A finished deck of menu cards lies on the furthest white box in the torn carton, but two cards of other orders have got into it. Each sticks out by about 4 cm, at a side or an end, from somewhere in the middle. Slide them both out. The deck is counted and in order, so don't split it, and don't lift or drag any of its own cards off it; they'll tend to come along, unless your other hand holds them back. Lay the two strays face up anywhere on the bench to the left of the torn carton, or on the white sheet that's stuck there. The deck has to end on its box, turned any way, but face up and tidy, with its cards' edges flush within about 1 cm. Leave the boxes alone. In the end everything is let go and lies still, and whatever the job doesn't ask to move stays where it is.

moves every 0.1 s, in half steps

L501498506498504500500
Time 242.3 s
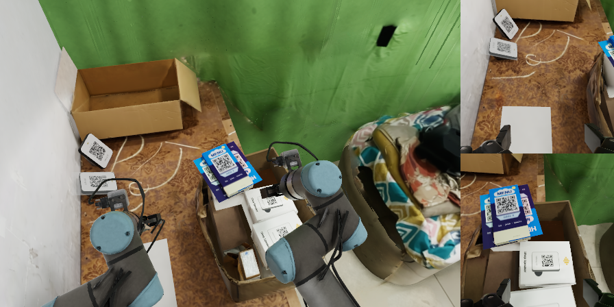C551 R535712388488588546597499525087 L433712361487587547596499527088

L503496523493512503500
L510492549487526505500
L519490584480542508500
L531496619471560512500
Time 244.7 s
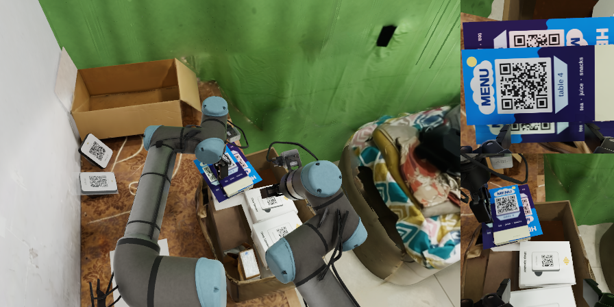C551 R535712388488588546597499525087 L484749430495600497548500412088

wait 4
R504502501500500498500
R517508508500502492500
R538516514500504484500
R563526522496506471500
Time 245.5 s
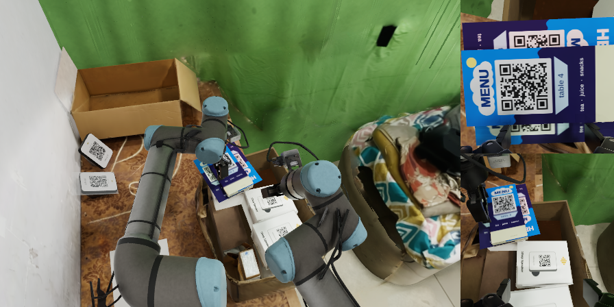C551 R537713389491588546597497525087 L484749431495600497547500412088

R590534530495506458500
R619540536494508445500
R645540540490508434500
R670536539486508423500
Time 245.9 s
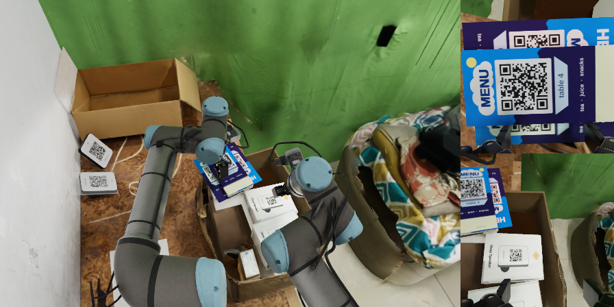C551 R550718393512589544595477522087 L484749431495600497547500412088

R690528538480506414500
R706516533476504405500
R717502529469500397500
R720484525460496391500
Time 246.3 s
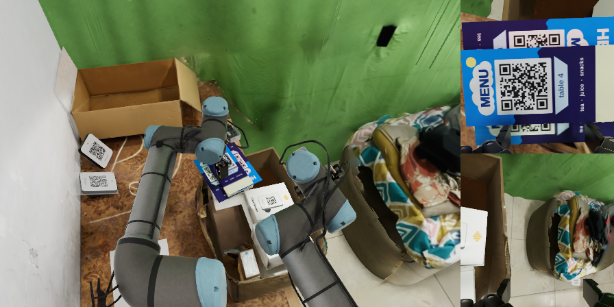C551 R574721397546582535580445524087 L484749430495600497548500412088

R720466525453492385500
R711446526446490384500
R698430531438486382500
R682418540431482383500
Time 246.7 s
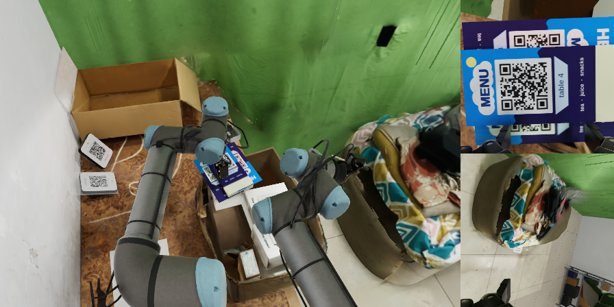C551 R600715400579556522545421541087 L484749430495600497548500412088

R661410552425480385500
R639408565420476388500
R616412579417476392500
R594422594414474397500
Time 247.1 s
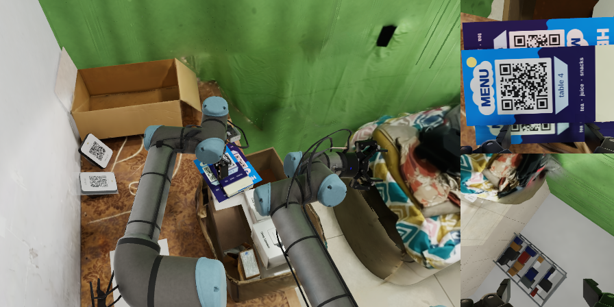C551 R618705407596520518502427569087 L484749430495600497548500412088

R573436606413472403500
R554454616411472409500
R539474623414470416500
R526492624417472422500
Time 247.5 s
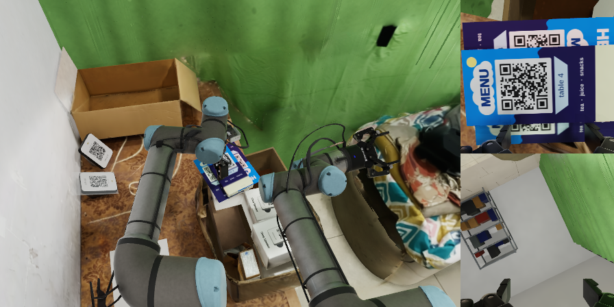C551 R626698420596490528471462588087 L484749430495600497548500412088

R516508622421472432500
R509524617427474439500
R504534605434474447500
R500540594442476455500
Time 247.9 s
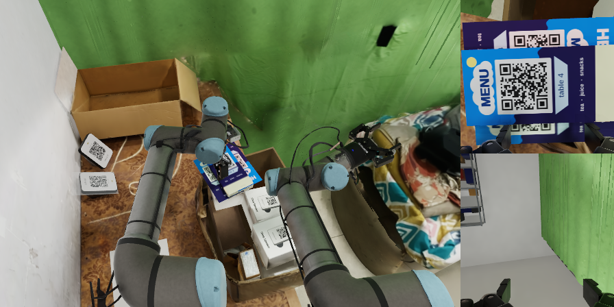C551 R627700434587476543455500589087 L484749430495600497548500412088

R499542580451480463500
R497538563461484471500
R498530545474488480500
R498520528482492488500
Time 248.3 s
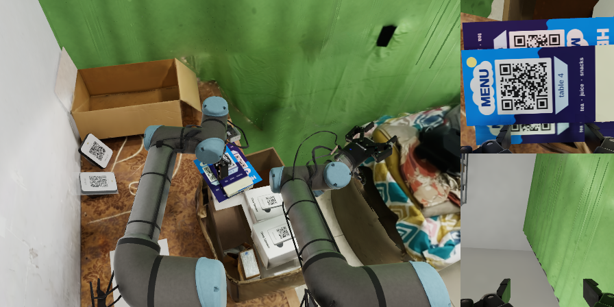C551 R627704442580474554450522584087 L484749430495600497548500412088

R499510516491496494500
R500504508495498497500
R501502504
hold
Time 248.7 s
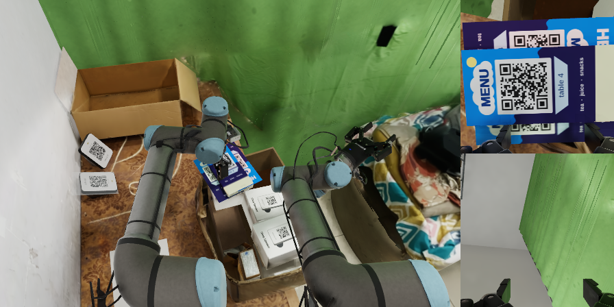C551 R627705444579474556450525583087 L484749430495600497548500412088

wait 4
R497498503
R491498512498496498500
R482496525495492493500
R470496543490486488500
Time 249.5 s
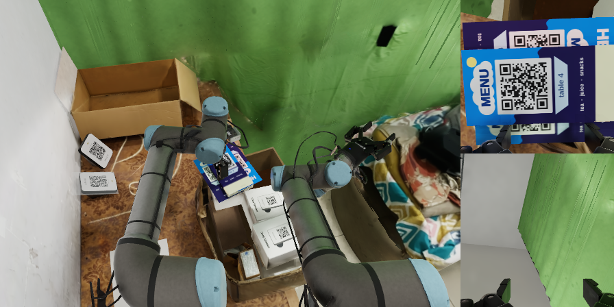C551 R627705445578473557449527582087 L484749430495600497548500412088

R456494560486480481500
R440494577481472473500
R425496592478466469500
R409500605476460462500
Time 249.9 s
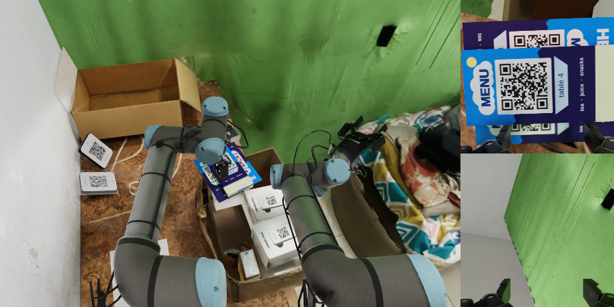C551 R620704454568471567444538574087 L484749430495600497548500412088

R393504614473456457500
R375512620471452453500
R359520621470448448500
R343530619471444445500
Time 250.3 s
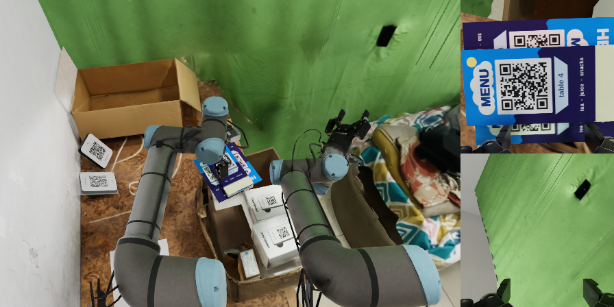C551 R606705468547468582440557556087 L484749430495600497548500412088

R330540614472438443500
R318550603474434441500
R306562591476432440500
R299572575479430438500
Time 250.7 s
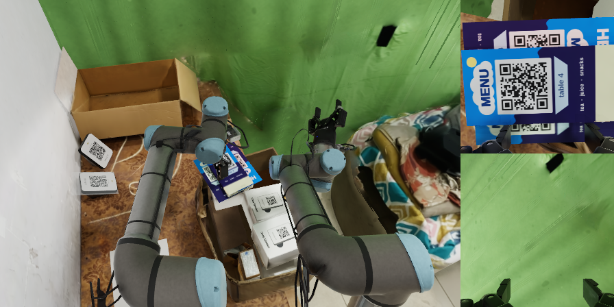C551 R584711482516471594445576533087 L484749430495600497548500412088

R293580557481428438500
R293588539485426439500
R296594517487424440500
R300596497490422443500
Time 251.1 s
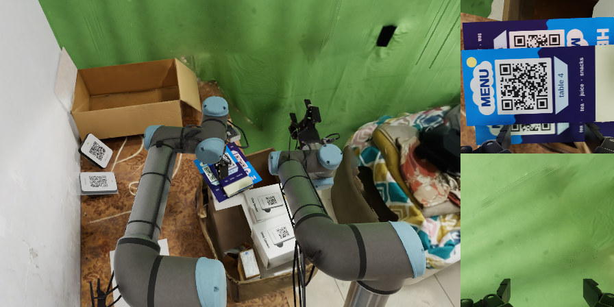C551 R560721487479478595460591512087 L484749430495600497548500412088

R309598477493422447500
R321598459496422452500
R332596443499424457500
R347590430502424462500
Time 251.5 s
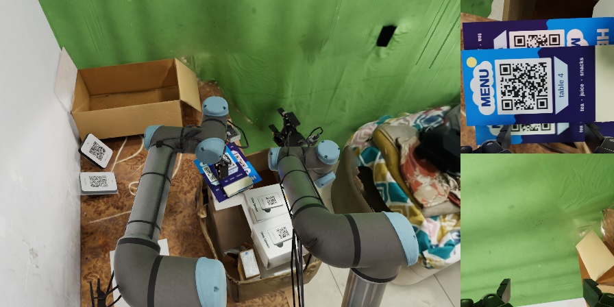C551 R537733484446488584478598499087 L484749430495600497548500412088

R364584419503428466500
R380578412506432471500
R397570410508436475500
R413562411507440479500
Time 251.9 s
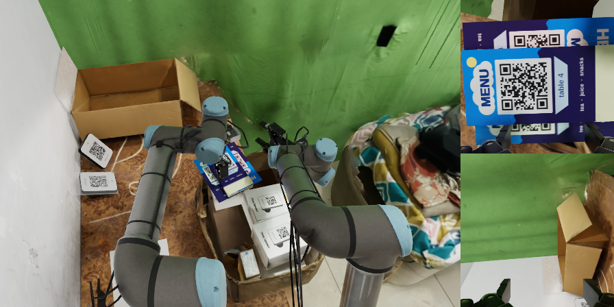C551 R522742474424496564492600497087 L484749430495600497548500412088

R429554415508446483500
R443544422507452487500
R455536433506460489500
R467528446504468493500
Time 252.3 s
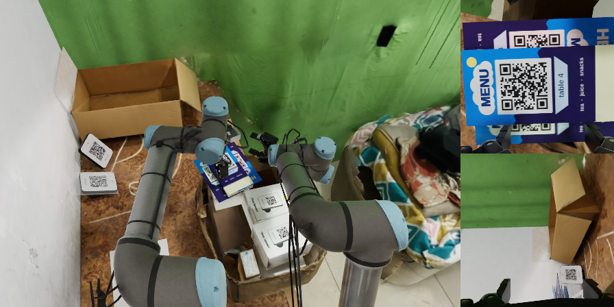C551 R514748464412499547498600499087 L484749430495600497548500412088

R478520460503478495500
R487512475503486497500
R493506484500492498500
R495504493
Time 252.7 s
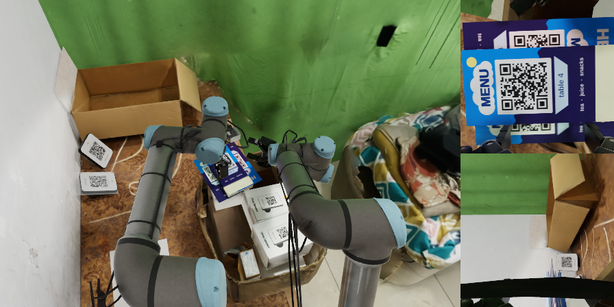C551 R512750461409500540500600500087 L484749430495600497548500412088

R499502496
hold
hold
hold
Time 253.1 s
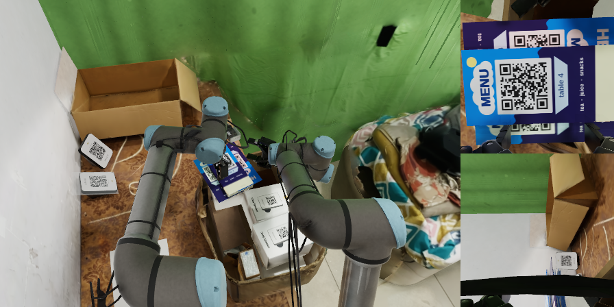C551 R512750460408501540500600500087 L484749430495600497548500412088

R491508504500500500477 L500508500
R481514510500500500477 L500516500
R472518514502500500460 L500522500
R466518517502500500460 L500526500
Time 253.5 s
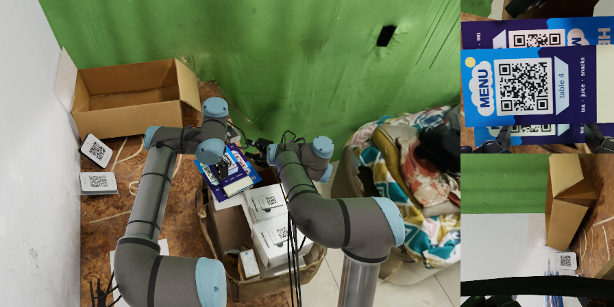C551 R511751461408501540500600500068 L484750431495600497548500412088

R463516519502500500460 L502526500
R461512520500500500460 L502526500
R459508520500500500474 L500524500
R456504521500500500477 L500522500
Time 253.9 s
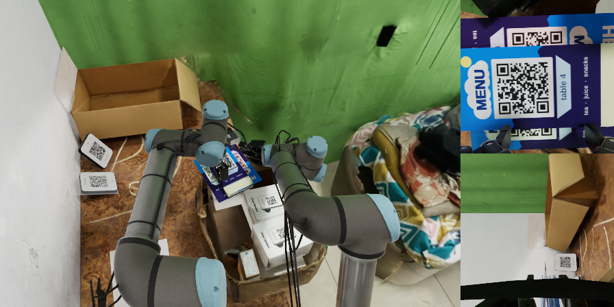C551 R506753463408500540500600500029 L484753431495600497548500412088

R464502517500500500490 L500518500
R462500516 L500516500
R462500514 L500516500
R466500513 L500516500
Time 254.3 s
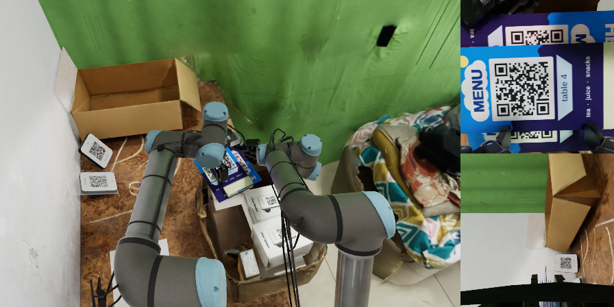C551 R502753465408500540500600500023 L484754431495600497548500412088

R469500512 L500516500
R475500511 L500512500
R480500508 L500510500
R487500505500500500476 L500508500
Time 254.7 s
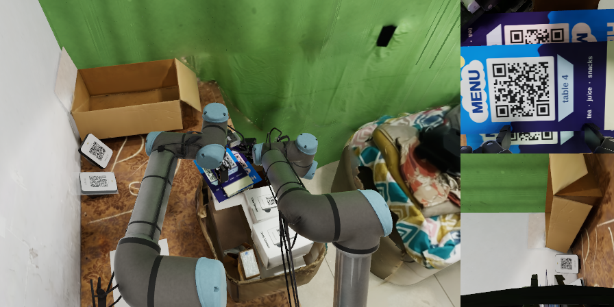C551 R499753467408500540500600500023 L484755431495600498548500412088

R491500504500500500476 L500506500
R493500503500500500476 L500506500
R496500501 L502506500
R498500500500500500491 L502506500
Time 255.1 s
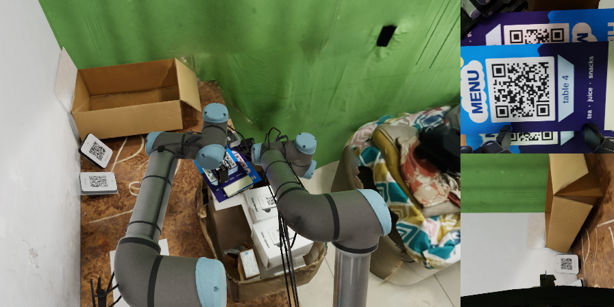C551 R498753467408500540501600500002 L484755431495600498548500412088

L500504500
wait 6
R512500503
R523498507
R535498510
R532498511
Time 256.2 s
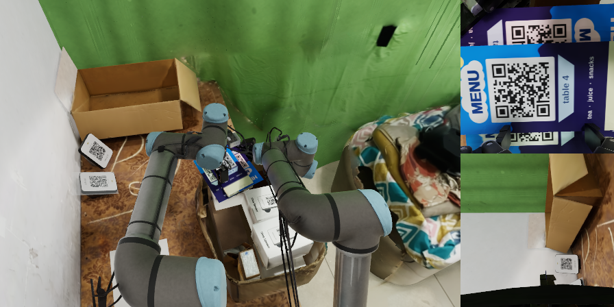C551 R500753467408500539501600500002 L484756431495600498548500412088

R536500514
R538500514500498500497
R542502515
R534502514
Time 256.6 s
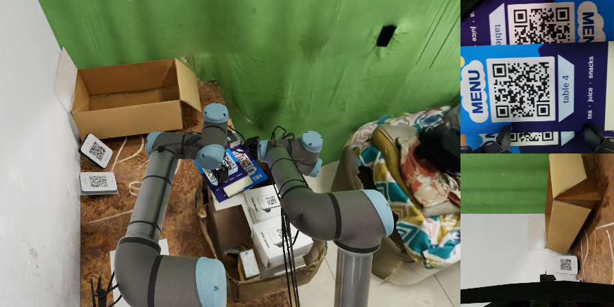C551 R504753469408500539500600500002 L484756431495600498548500412088

R536502512500496500497
R538500512
R542500513500494500497
R534500512
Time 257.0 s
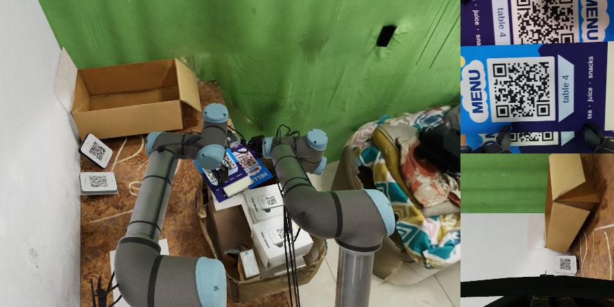C551 R508753470407500537500600500002 L484756431495600498548500412088

R538500512
R538502512500494500497
R544502516500492500497
R534502512500494500497
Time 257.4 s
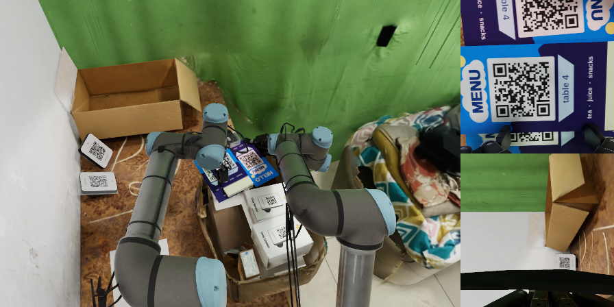C551 R513753471406500535500600500002 L484756431495600498548500412088

R534496512 L500494498
R532490511 L500486498
R526480510 L500476498
R523470509 L500466500
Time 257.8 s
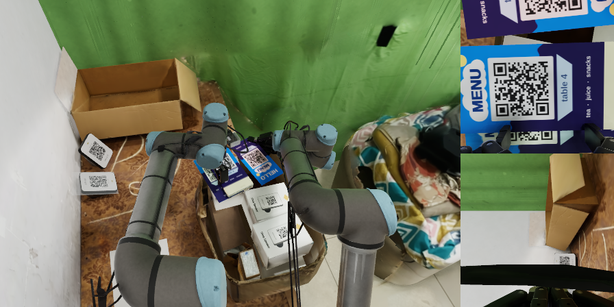C551 R516752472406500534501600501002 L484755430495600497548500412088

R517462508 L502460500
R513456505 L502456500
R511452505 L500454500
R511448505 L500454500
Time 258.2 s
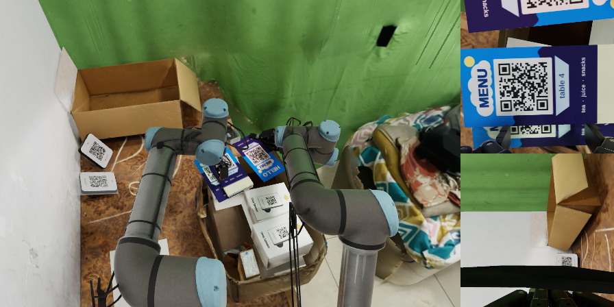C551 R518747473406500533500600500002 L484750431495600497548500412088

R511446505 L500454500
R509452504 L500458500
R507462504 L500468500
R506474501 L500478500
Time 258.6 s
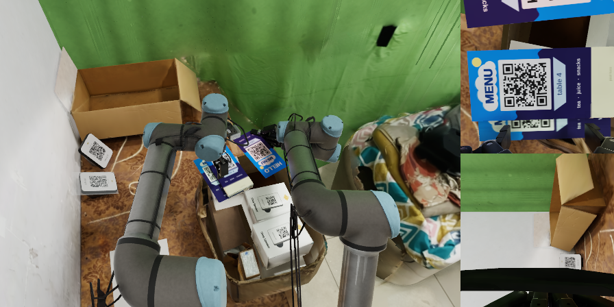C551 R519742473406500533500600500002 L484746431495600497548500412088

R504484501 L500486500
R504490501 L500490500
R502492500 L500494500
R502494502
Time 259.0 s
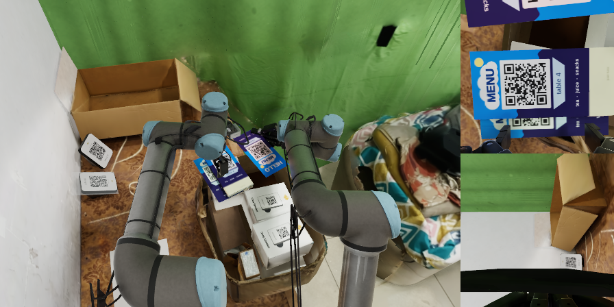C551 R519741473406500533500600500002 L484745431495600497548500412088

R502494502
hold
hold
hold
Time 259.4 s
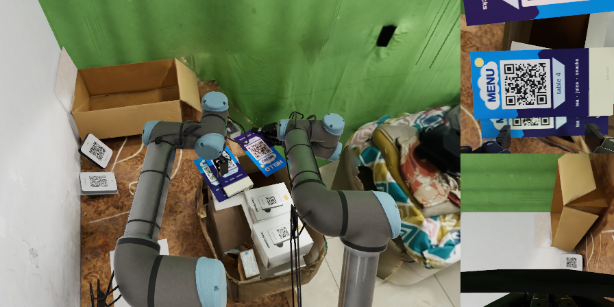C551 R519740473406500534500600500002 L484745431495600497548500412088

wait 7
L500496498500498498500
L497484493500496492500
L491468486498494483500
L485444476498492471500
L481420467496490460500
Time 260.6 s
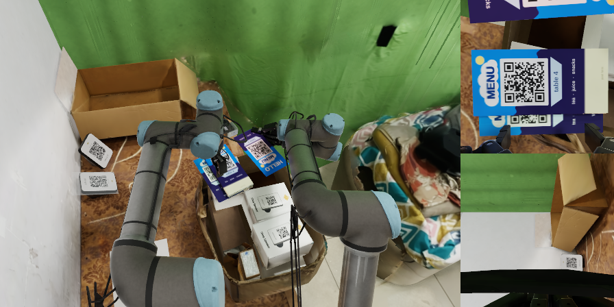C551 R519740473406500534500600500002 L483742429502600496549496413088

L478392460499486449500
L475366454501482439500
L476336452505480429500
L474310449511476423500
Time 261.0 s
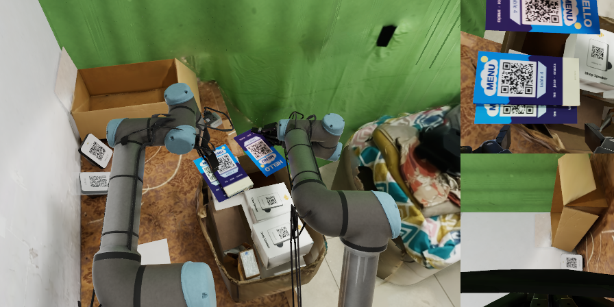C551 R519740473406500534500600500002 L480727424526597497553483417088

L474286449516474418500
L474262449523472415500
L472246451527470414500
L477302464522478435500
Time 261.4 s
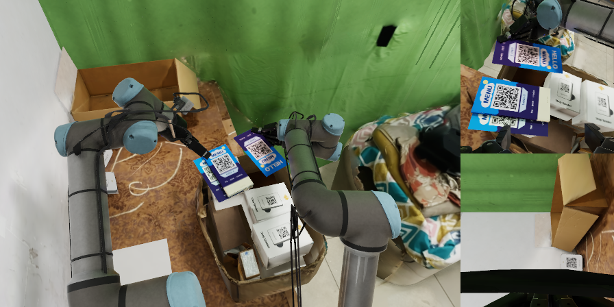C551 R519740473406500534500600500002 L477701418557582509554471421088

L473294465528476437500
L468286466532474439500
L463268465536470436500
L457258462540468437500
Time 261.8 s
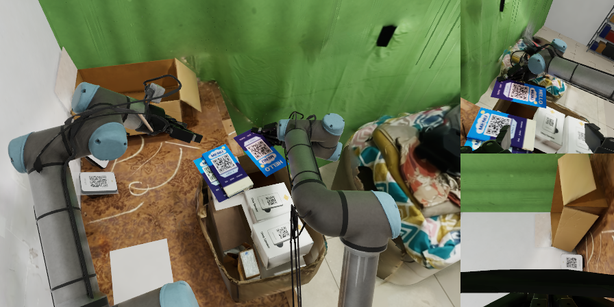C551 R519740473406500534500600500002 L474676414575562525554466423088

L453262463542468440500
L453280463541470445500
L454308465538474455500
L461342471532478464500
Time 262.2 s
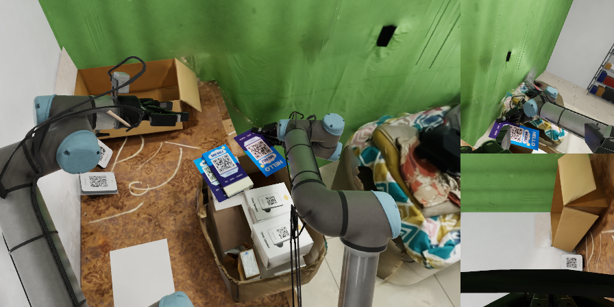C551 R519740473406500534500600500002 L468649410582538543555466424088

L470384477524482475500
L481424484516488485500
L488456489508494492500
L495478495505496495500
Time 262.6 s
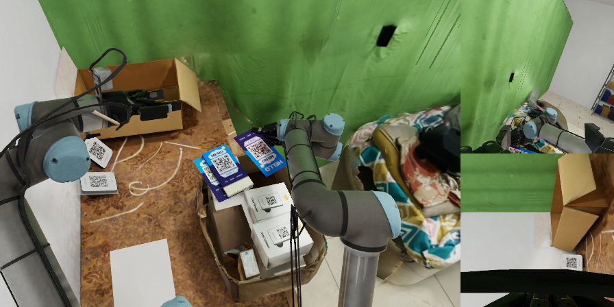C551 R519740473406500534500600500002 L466638408582527550557467425088

L497488497
L498492498
L500496498
hold
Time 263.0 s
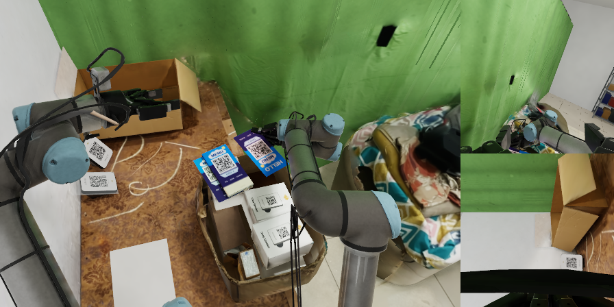C551 R519740473406500534500600500002 L465637408582526551557468425088

hold
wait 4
R496500501
R484498509500504500497
R465494519500508500497
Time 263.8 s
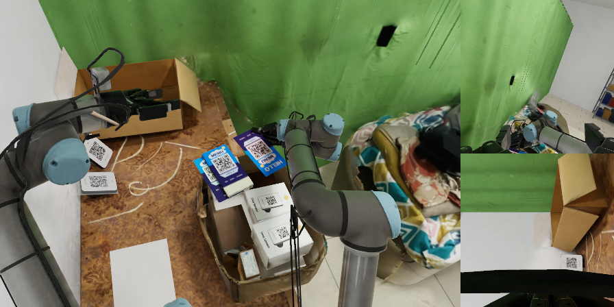C551 R519741474406500534500600500002 L465637408582526551557468425088

R440490532502512498497
R417484541503518497497
R393480550505524495497
R375480555506528493497
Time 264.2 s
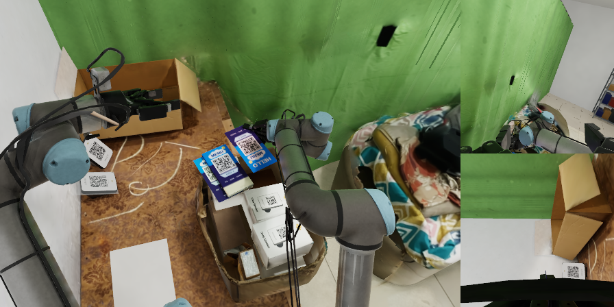C551 R510739479409501540502600501002 L465637408582526551557468425088

R359478557508532492497
R347478555508536490497
R340478549509540488497
R338478540509542486497
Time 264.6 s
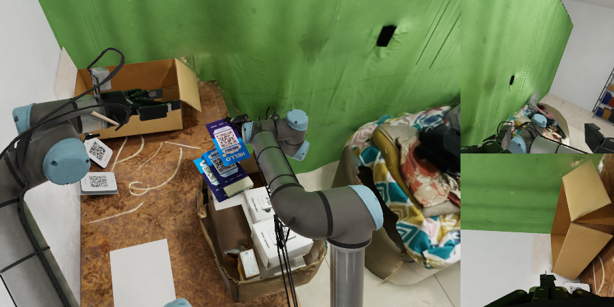C551 R492737486415503553506600504002 L466637408582526551557468425088

R338480530510544484497
R343480517510544482497
R350482502509546479497
R359482488509546477497
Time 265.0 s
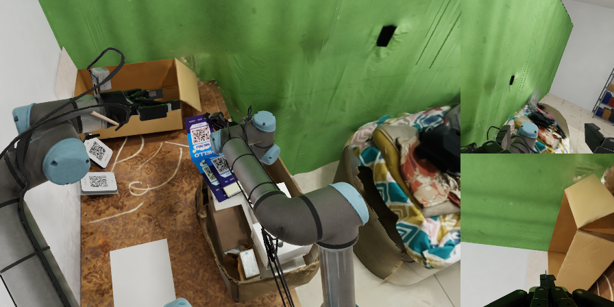C551 R472735489427507568514599506002 L466637408582526551557468425088

R373484474509544475497
R386484461509544475497
R400484452509542475497
R416484443509540475497
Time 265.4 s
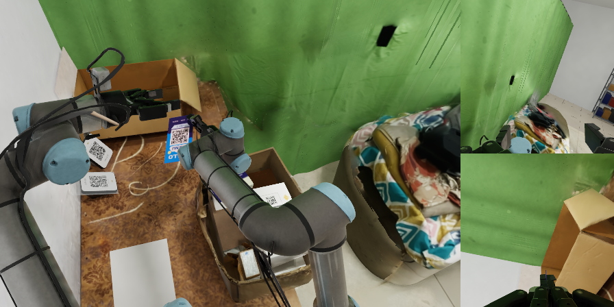C551 R457733485442510581526596506002 L466637408582526551557468425088

R429482440509536475497
R444482437507532477497
R456484439507528479497
R465484443506524483497
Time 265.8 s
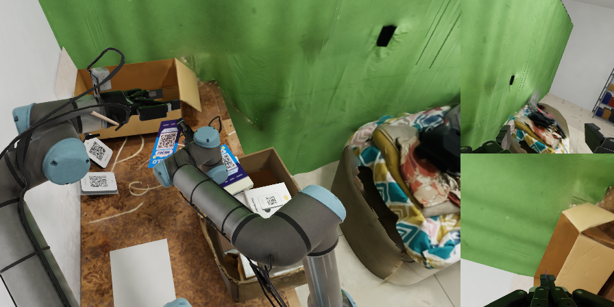C551 R450732478455513588536593505002 L466637408582526551557468425088

R475488454505520485497
R483490464505514489497
R491492476502510492497
R495494485501506496497
